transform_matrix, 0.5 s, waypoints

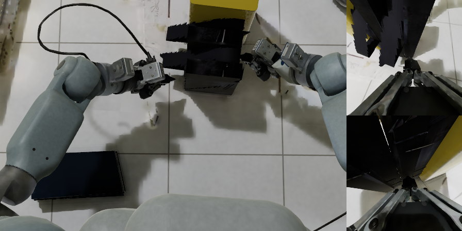R 488 -108 71, 29 64 -71, 91 -40 1, 0. L 413 60 81, 21 -68 -70, -96 -29 0, 0. Camera 99 36 1434, 16 1 -99, 7 -100 0
right matrix: 0.284 0.915 0.287 0.488 0.652 -0.404 0.641 -0.108 0.703 0.005 -0.712 0.071; gripper: 0.000
left matrix: 0.207 -0.956 0.209 0.413 -0.673 -0.294 -0.679 0.060 0.710 0.000 -0.704 0.081; gripper: 0.000

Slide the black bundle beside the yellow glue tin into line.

right matrix: 0.281 0.917 0.284 0.487 0.649 -0.399 0.648 -0.102 0.707 0.003 -0.707 0.072
left matrix: 0.208 -0.956 0.209 0.413 -0.674 -0.295 -0.677 0.060 0.709 0.000 -0.706 0.081
